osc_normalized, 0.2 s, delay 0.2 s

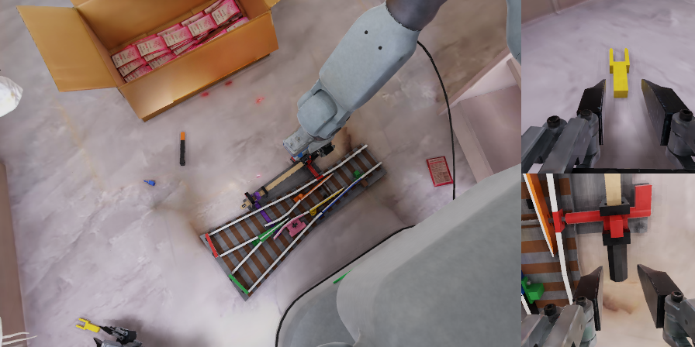R 339 -113 91, -1 -15 -99, 100 4 -1, 31. L 246 637 40, 68 53 -50, 61 -79 0, 30. Camera 151 199 1089, 21 -14 -97, -55 -84 0

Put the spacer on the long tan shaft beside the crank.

[0.000, 0.000, 0.000, 0.000, 0.000, 0.000, 0.38, 0.017, 0.014, -0.044, 0.000, 0.000, 0.000, 0.41]
